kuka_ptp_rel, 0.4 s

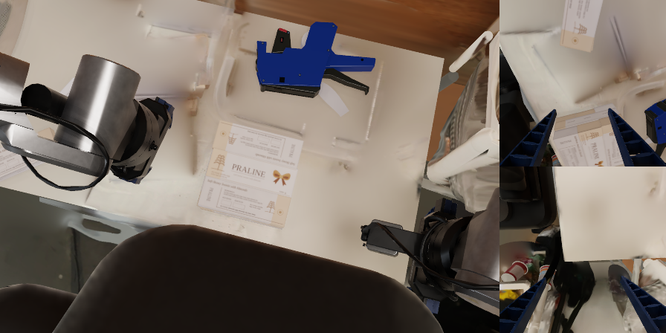R joints -69 -84 98 -133 120 -57 76, 218 -270 118, 0 0 -100, 100 0 0, 99. L joints -82 64 -103 -127 -123 -57 97, 285 176 118, 13 0 -99, 98 -18 13, 69. Camera 142 -15 915, 18 5 -98, 25 -97 0

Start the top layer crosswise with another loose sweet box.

R: GRIP(99.5)
L: PTP_REL {A1 4.77, A2 8.63, A3 2.90, A4 11.55, A5 14.61, A6 5.73, A7 30.78}
L: GRIP(69.5)
